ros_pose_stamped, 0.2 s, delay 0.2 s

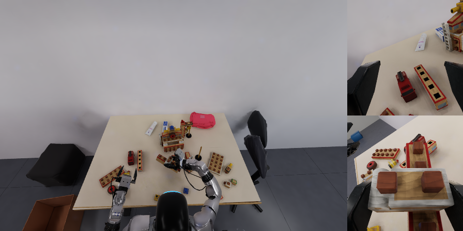R 326 32 192, 24 92 -29, 85 -35 -40, 63. L 268 255 204, 100 -5 -2, -5 -93 -36, 70. Camera -61 -8 1004, 70 1 -72, 2 -100 1
right_pose: {position: {x: 0.3256, y: 0.0322, z: 0.1921}, orientation: {x: -0.726, y: -0.345, z: -0.384, w: 0.454}}
right_gripper: {position: 0.0632}
left_pose: {position: {x: 0.2684, y: 0.2554, z: 0.2043}, orientation: {x: -0.698, y: 0.149, z: -0.691, w: 0.111}}
left_gripper: {position: 0.0704}

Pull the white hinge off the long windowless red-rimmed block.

right_pose: {position: {x: 0.3064, y: -0.0135, z: 0.2132}, orientation: {x: -0.676, y: -0.296, z: -0.392, w: 0.550}}
right_gripper: {position: 0.0227}
left_pose: {position: {x: 0.2752, y: 0.2319, z: 0.2039}, orientation: {x: -0.622, y: 0.211, z: -0.740, w: 0.145}}
left_gripper: {position: 0.0621}
